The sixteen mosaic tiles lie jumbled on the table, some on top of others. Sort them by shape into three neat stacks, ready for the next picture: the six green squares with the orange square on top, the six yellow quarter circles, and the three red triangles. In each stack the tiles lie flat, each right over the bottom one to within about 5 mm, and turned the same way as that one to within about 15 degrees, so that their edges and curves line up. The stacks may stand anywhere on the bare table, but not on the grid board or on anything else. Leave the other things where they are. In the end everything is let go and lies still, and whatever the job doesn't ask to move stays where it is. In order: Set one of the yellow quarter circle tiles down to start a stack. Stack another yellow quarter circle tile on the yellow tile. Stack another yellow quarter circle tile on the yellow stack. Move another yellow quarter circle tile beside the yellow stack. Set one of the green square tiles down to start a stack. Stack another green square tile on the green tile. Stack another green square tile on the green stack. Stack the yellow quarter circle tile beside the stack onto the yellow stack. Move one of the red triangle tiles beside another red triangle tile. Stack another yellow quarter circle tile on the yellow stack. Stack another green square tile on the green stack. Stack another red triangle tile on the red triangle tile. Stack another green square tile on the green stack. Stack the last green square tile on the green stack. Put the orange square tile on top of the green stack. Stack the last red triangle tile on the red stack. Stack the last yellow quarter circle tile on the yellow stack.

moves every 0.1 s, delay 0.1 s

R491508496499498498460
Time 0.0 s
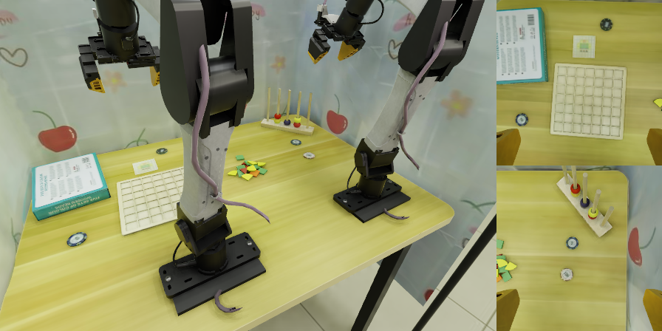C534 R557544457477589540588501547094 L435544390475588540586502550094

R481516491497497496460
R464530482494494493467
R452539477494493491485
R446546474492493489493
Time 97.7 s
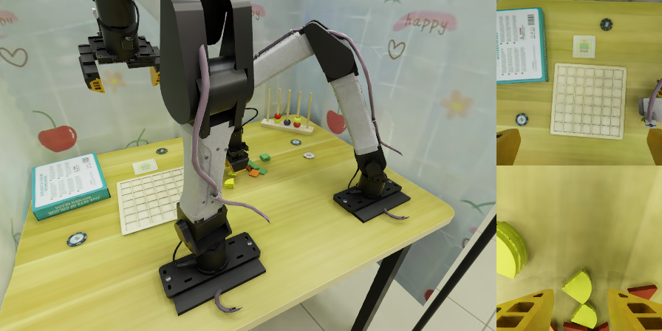C534 R485615416496600501445498583040 L435544390475588540586502550094

R504515499499500496500
R504514499499501496500
R505514499499501495500
R505514499499501495500
R504512499499501496500
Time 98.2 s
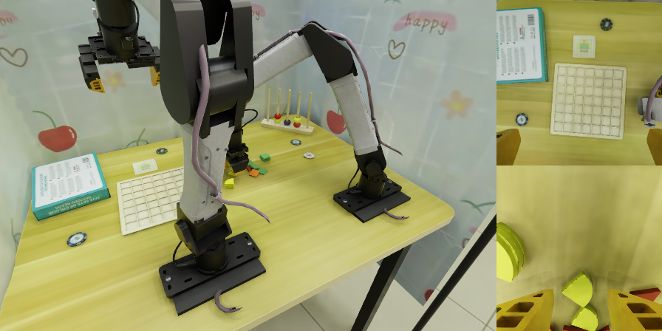C534 R486617416498600500445499583040 L435544390475588540586502550094

R502506499
hold
hold
hold
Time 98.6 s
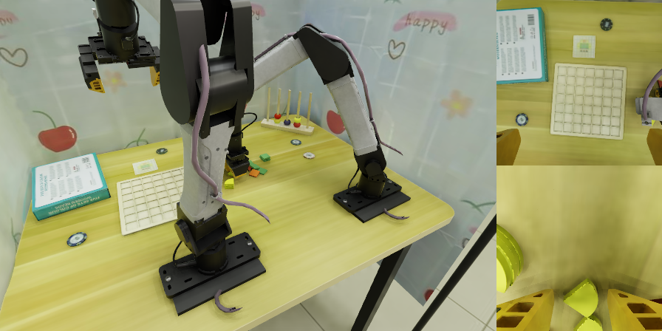C534 R486619416500600500445500583040 L435544390475588540586502550094

R499500500500500500480
R499500500500500500480
R499500501500500501490
hold
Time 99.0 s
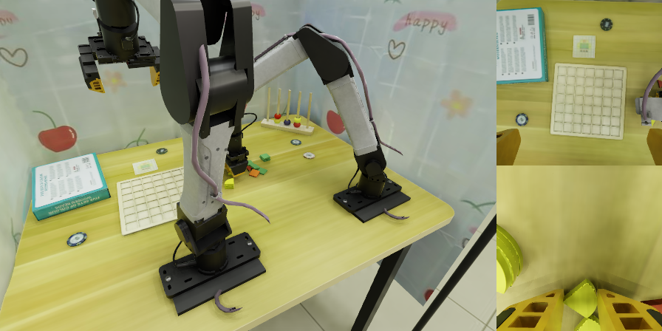C534 R486619416500600500445500583024 L435544390475588540586502550094

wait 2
R498493501500500502506
R496486502501500504500
R493478502502500506500
R491470503502500509500
R490462494502496509500
R490455484502492509500
R489458471502487508500
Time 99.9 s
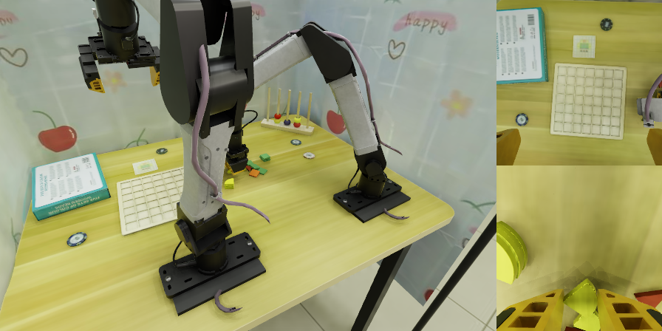C534 R486614414498600500443499582024 L435544390475588540586502550094

R486462465502483509500
R487469467502483508500
R488473472502484508500
R490477484501489507500
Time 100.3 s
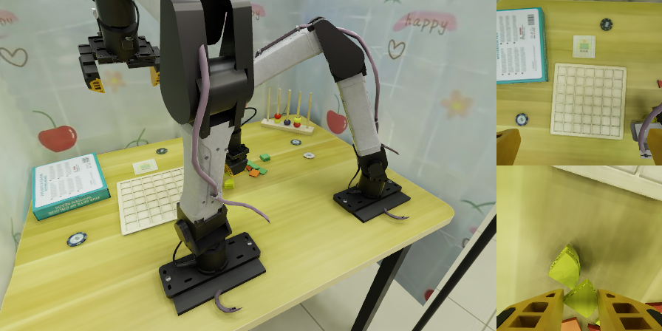C534 R484610402497600500431497572024 L435544390475588540586502550094

R491478494501493507500
R492478500501496507500
R492478501501497507500
R492478501501498507500
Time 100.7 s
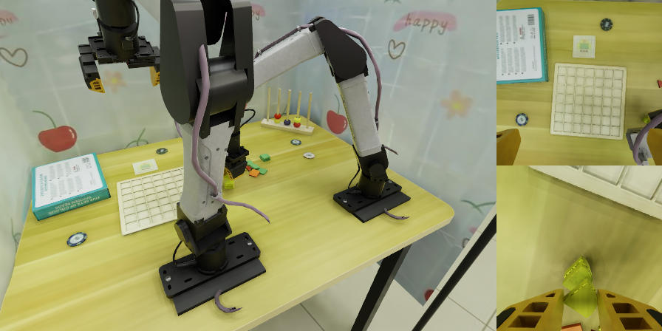C534 R484610400496600500428497569024 L435544390475588540586502550094

R492478501501498507500
R493481501501498506500
R495488501500499504500
R498496500
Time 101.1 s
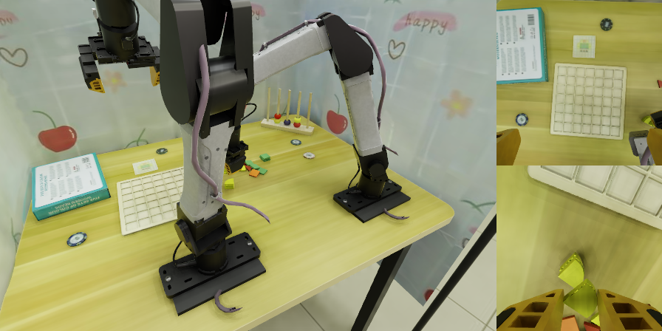C534 R482605400490600501427492568024 L435544390475588540586502550094

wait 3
R503511500500500497500
R506520499500499493500
R508526499499499491500
R509531499499499490500
R507529499499500491500
